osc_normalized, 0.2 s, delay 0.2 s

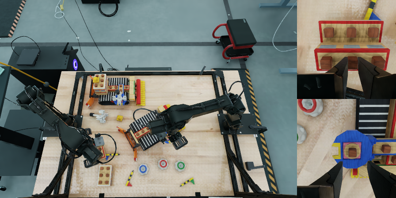R -83 -91 172, 0 0 -100, 87 49 0, 30. L -145 301 96, 1 2 -100, -94 -34 -1, 13. Camera -304 19 1016, 43 -1 -90, -1 -100 0

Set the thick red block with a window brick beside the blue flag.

[0.000, 0.000, 0.000, 0.000, 0.000, 0.000, 0.23, 0.004, 0.004, 0.002, 0.000, 0.000, 0.000, 1.00]
